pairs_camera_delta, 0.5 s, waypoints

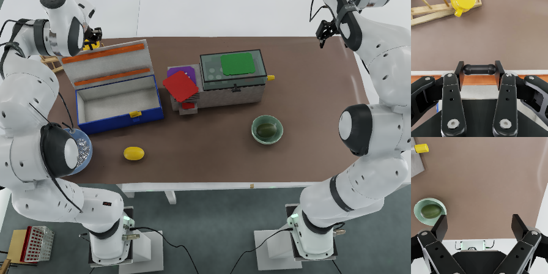R 464 -327 1068, 3 54 84, 100 -2 -2, 87. L -451 -363 1139, -11 5 99, 97 -21 11, 43. Camera 1163, 0 -44 -90

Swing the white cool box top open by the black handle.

R: position x=-50 y=-1 z=+9 rotation rx=-2.0 ry=+2.6 rz=+9.6 grip=-32 | L: position x=-2 y=+1 z=+0 rotation rx=-0.7 ry=+0.4 rz=-0.3 grip=+24
